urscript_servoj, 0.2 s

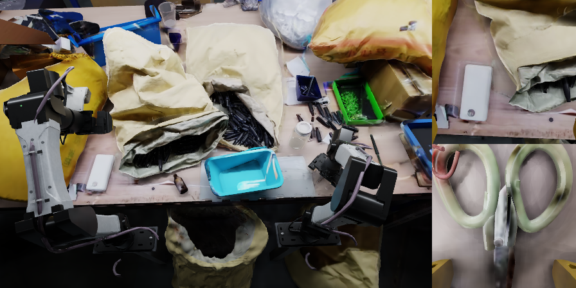R joints -24 83 37 -37 5 24, 210 -415 13, 9 -13 -99, -74 -67 2, 67. L joints 14 78 97 -84 6 11, 271 362 304, 44 1 -90, 3 -100 0, 94. Camera -163 -10 926, 50 0 -87, -3 -100 -2
servoj([-0.4156, 1.4414, 0.6456, -0.6372, 0.0873, 0.4174]) # right
rq_move(73) # right
servoj([0.2388, 1.3527, 1.6963, -1.4746, 0.0973, 0.1928]) # left
rq_move(0) # left

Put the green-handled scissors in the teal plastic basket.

servoj([-0.4156, 1.4420, 0.6456, -0.6370, 0.0873, 0.4152]) # right
rq_move(76) # right
